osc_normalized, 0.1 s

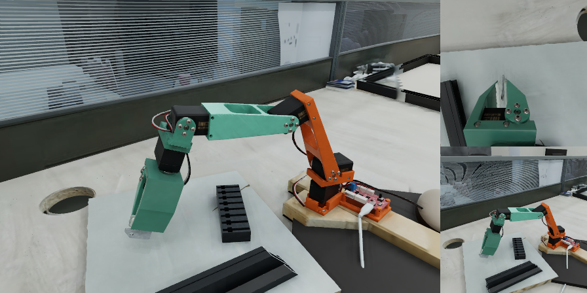R 213 123 65, 32 17 -93, 49 -87 1, 1. Camera 53 400 298, 21 -88 -42, -97 -23 -1

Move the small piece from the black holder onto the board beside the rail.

[0.028, 0.017, -0.041, 0.005, -0.031, 0.030, 1.00]
